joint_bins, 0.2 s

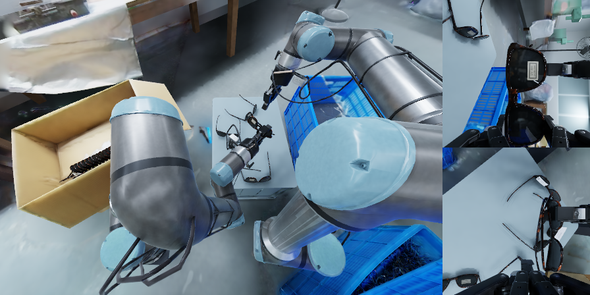R joints 83 -73 82 -80 -77 -58, 542 -183 605, -28 26 -92, -69 62 38, 0. L joints 18 -58 129 -237 -61 83, 437 -187 564, 72 -66 -21, 15 -15 98, 52. Camera 72 6 1129, 45 1 -89, 1 -100 0

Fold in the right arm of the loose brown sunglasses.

123 119 136 115 118 125 82 144 121 131 142 91 162 35
